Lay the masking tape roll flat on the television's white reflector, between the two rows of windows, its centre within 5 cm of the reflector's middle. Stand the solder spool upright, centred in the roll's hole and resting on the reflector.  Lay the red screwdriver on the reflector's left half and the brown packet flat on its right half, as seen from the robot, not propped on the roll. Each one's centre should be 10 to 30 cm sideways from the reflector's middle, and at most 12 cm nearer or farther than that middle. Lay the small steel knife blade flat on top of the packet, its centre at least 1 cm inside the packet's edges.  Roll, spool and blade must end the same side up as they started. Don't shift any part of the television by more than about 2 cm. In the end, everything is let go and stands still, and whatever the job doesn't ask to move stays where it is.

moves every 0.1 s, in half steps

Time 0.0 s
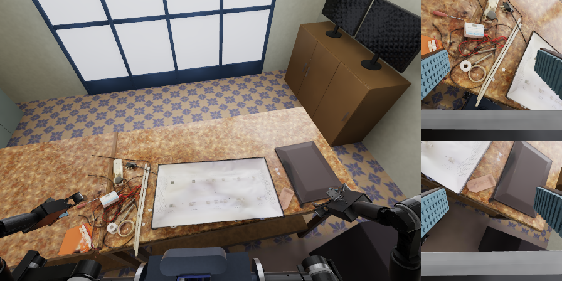C551 R612703338499585553578468553085 L365702330500584554579467552086

R499520513495510506494 L486516508496492495460
R501540525489518512494 L472530518493484490460
R501570541482530518495 L453552530487472483461
R501592554477542521500 L437568541483462478482
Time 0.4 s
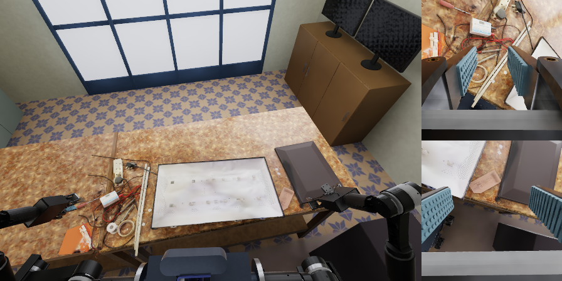C551 R612714345499589546590481540078 L358711336499588548566464566033

R501604560473548520500 L428580546481456478500
R499612563471550521500 L426586546479454479500
R498610565472552518500 L425586549479452479500
R500616565471554515500 L425586549480452481500
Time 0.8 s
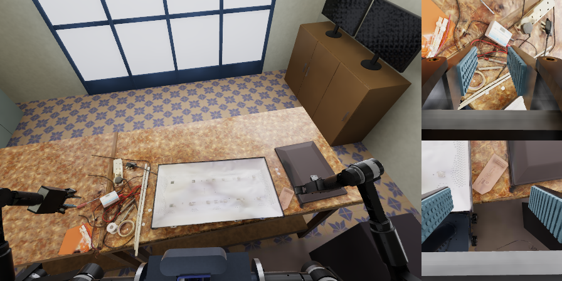C551 R611736359500596528600500502078 L341729346500594534532468589034

R498616565472552512500 L425586549479452485500
R497614563472552510500 L423586549477450486500
R498614559473550508500 L423584549480450487500
R501620554474548505500 L425584551480450489500
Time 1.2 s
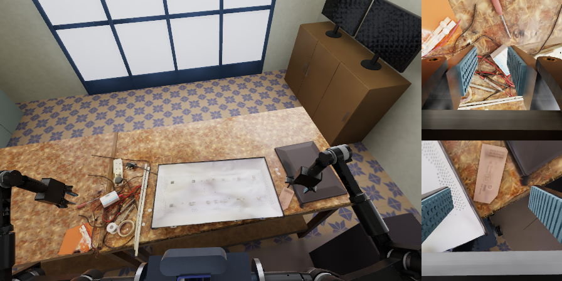C551 R611760373500600509592504462078 L325748356500598518492482598034

R500620542482536501500 L425588549479450492500
R500622529485524500500 L429586552478452496500
R502610514490514501500 L437594543482458497500
R501592504496506499500 L450600537485466498500
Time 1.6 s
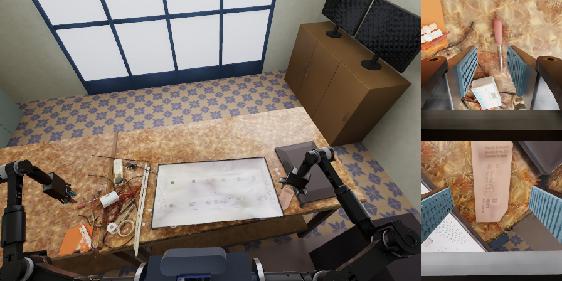C551 R610781379500600501585501448078 L311766365500600505462495592034

R502564499 L470592525489478499500
R503540497 L485578515496488499500
R506520498 L493554506498494501500
R506506498 L499536502
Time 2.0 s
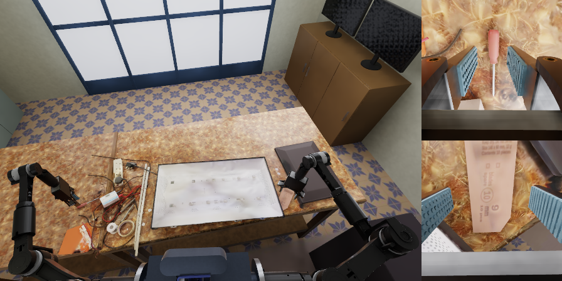C551 R610791379500600501585500447078 L306784367500600499451501587034

R504502499 L499516502
R504502499
R504502499 L499496502
R504500499 L499496504
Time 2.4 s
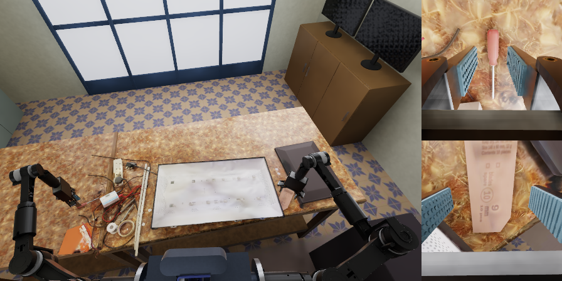C551 R610791379500600501585500447078 L306785367500600499451501587034

L501496504
hold
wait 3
R501522502 L498520499
R501542504500498500500 L496540499500498500500
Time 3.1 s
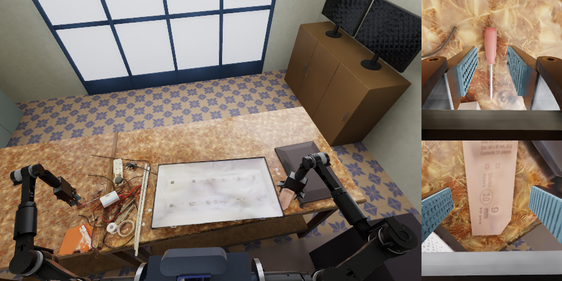C551 R611794379500600500585500447078 L306788368500600500451500587034

R502542501 L498540499
R502538499 L502534499
R500528500 L500526500
R499520498 L500520500
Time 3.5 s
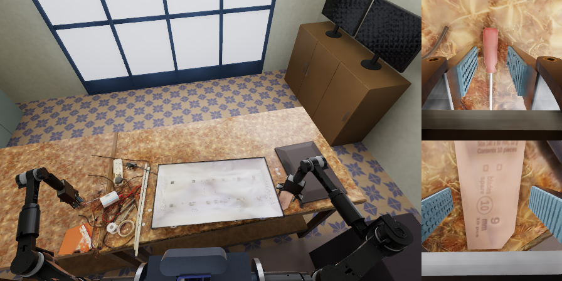C551 R611801379500600500585500448078 L306794368500600499450500587034

R499514498 L500514500
R500510500 L500508500
R500504500
hold
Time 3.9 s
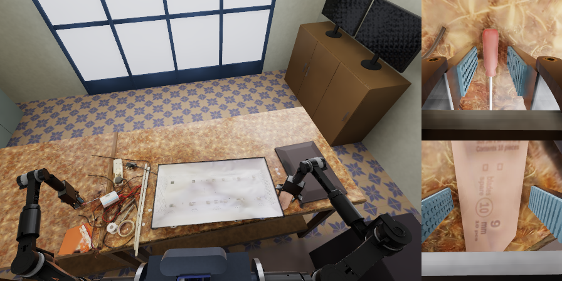C551 R611803379500600500585500448078 L306796368500600499450500587034

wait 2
R500502500
R500504500
R501504502
R500504500
R500504500
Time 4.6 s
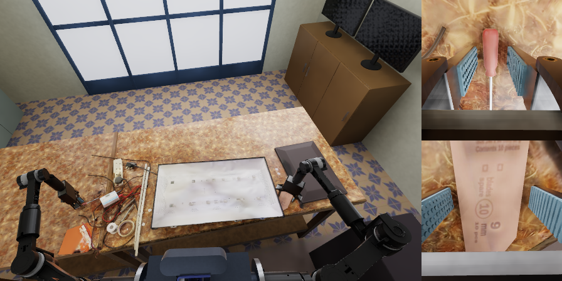C551 R611804379500600500585500447078 L306796368500600499450500587034

R500506500
R500506500
hold
R500504500
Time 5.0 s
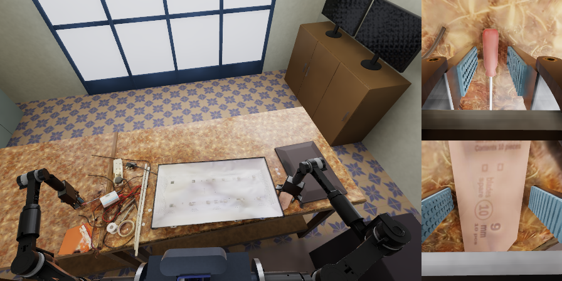C551 R611805379500600500585500447078 L306796368500600499450500587034

R500506500
R500506500
hold
hold
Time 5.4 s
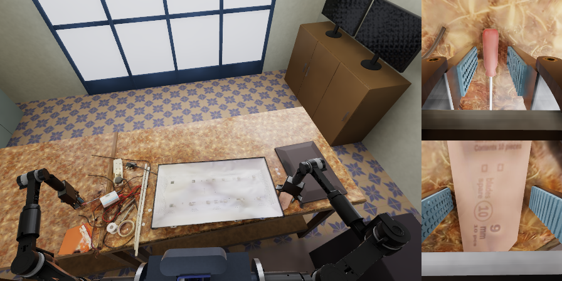C551 R611805379500600500585500448079 L306796368500600499450500587034

hold
R500498500
R500496500
R501496498
hold
R500496500 L500504500
R498494501 L500510500
R498496501500500500495 L500506500500500500495
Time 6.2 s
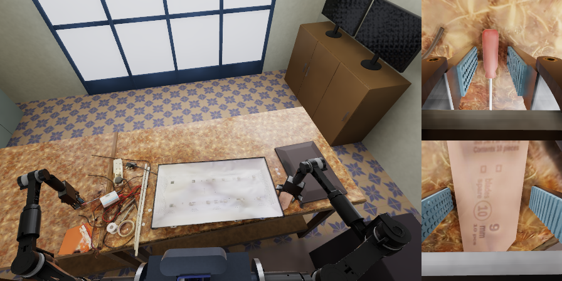C551 R611804379500600500585500447079 L306797368500600499450500587034

R500500500500500500495 L499502498500500500495
R500500500500500500492 L500500500502500499495
R500500500500500500492 L500500500500500500492
R500500500500500500492 L500500500500500500495
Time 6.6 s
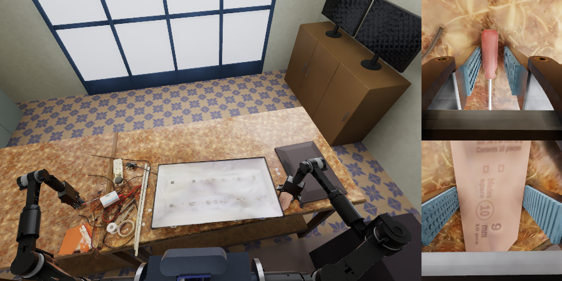C551 R611804379500600500585500447068 L306797368500600500450500586024

R500500500500500500492 L498500499500500500492
R500500500500500500492 L502500499500500500492
R500500500500500500495 L502500499500500500495
R502500499500500500495 L499500498500500500492
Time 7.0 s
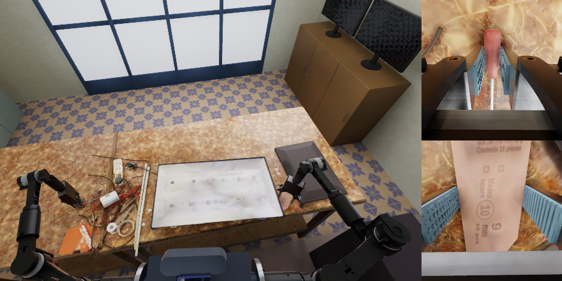C551 R611804379500600500585500447067 L306797368500600500450500587016

R500500500500500500506 L500500500500500500493
L500500500500500500495
L500500500500500500506
hold
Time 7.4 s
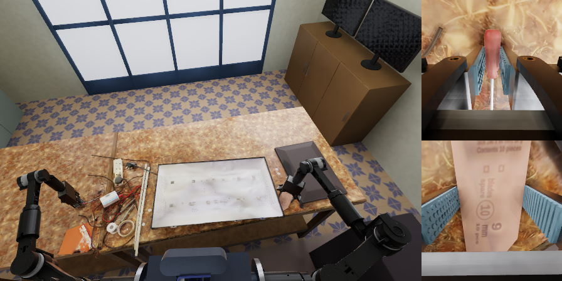C551 R611804379500600500585500447067 L306797368500600500450500587016

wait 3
R517496501 L500478500
R534492503 L500454500
R530466504 L509422502500498500500
R520438503 L518398503
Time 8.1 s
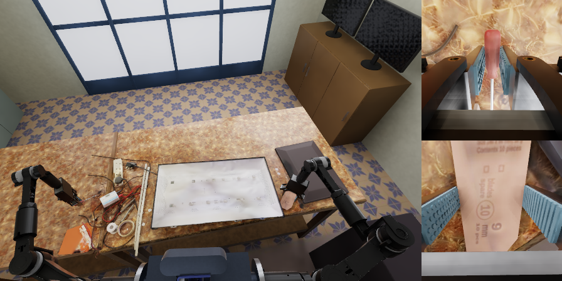C551 R616799379500600500585500448067 L307785368500600499449501586016

R507406502 L550404506500488500500
R501384502500498500500 L582416510500480500500
R469392509500474500500 L607450509498478501500
R441402513500454500500 L619480509498476501500
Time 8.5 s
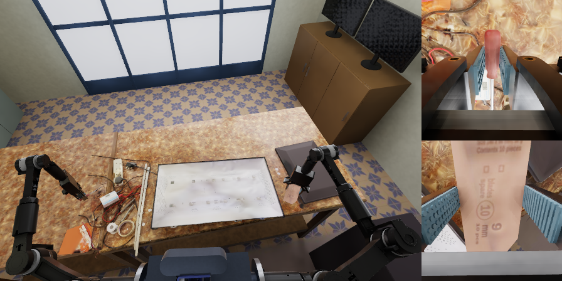C551 R613777380501600499591499459067 L325771369500600498435501576016

R419440515499442502500 L626492510498476501500
R408472514497436503500 L626496510499476502500
R408490512496434501500 L627498507499476502500
R408500514498434501500 L627500507498476501500
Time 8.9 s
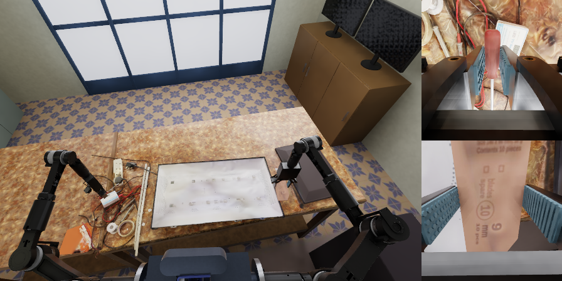C551 R594771383500600497600500508067 L352770371500600497420501560016

R408504514499434502500 L626500510498476501500
R408502514497432503500 L626498510498474501500
R408504512497432503500 L626498510498474501500
R406504513497434503500 L626498510498476501500
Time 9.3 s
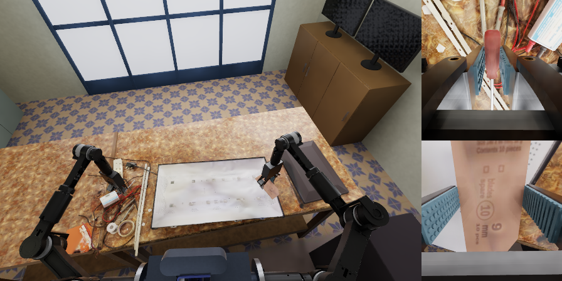C551 R575772386500600496582502557067 L380769373500600495409502542016

R408504512497434505500 L627498507498476501500
R403504511497434505500 L629498509497476503500
R405502511499434504500 L627498509497476503500
R406502513499432504500 L631498508499476502500
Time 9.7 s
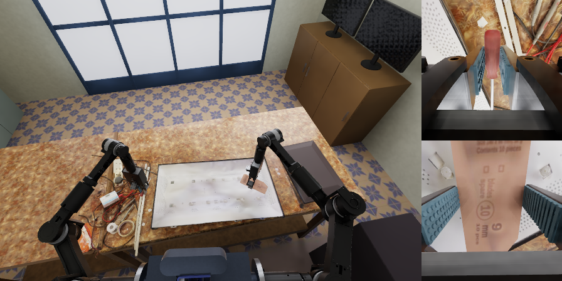C551 R555772389500600494542506590067 L407769375499600493402501522016

R405510511497432505500 L631498508499476502500
R407516510497436505500 L627498509498474501500
R420542504497446505500 L629502507499474502500
R436568502497456503500 L626506505499476502500
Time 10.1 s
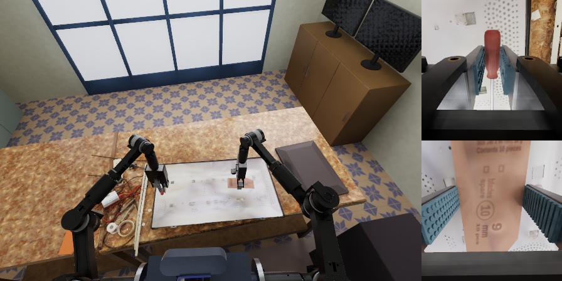C551 R538779391499600492498508600067 L434769377499600492400499501016

R463570496498476501500 L602536502498480501500
R488560493 L579564498498484501500
R496546495 L544568496499494502500
R499534496 L512562497
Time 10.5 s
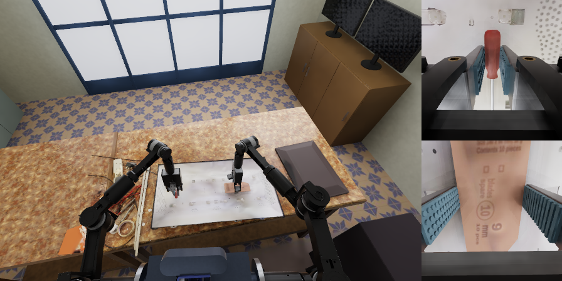C551 R534791390500600491491509599067 L449781376499600490400498492016

R499524498 L503546497
R499516498 L501534496
R499512498 L501524498
R500510500 L500516500
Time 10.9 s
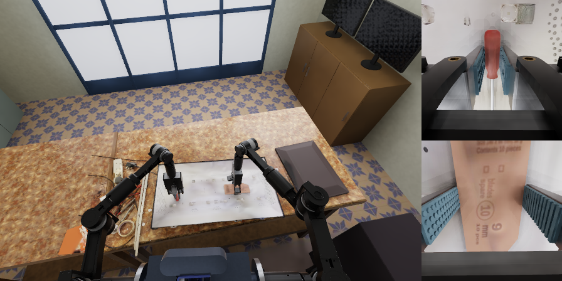C551 R534794390500600491491509599067 L449788375499600490400498492016

R500504500 L500512500
L500510500
R500500500500498500514 L500504500502498499520
R500500500500498500514 L500500500502498499520
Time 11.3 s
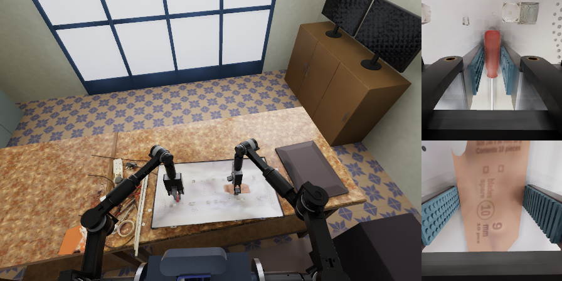C551 R534794390500600491491509599072 L449790375499600491400498491025

R500500500500500500512 L501500502500500500515
R500500500500500500505
hold
hold
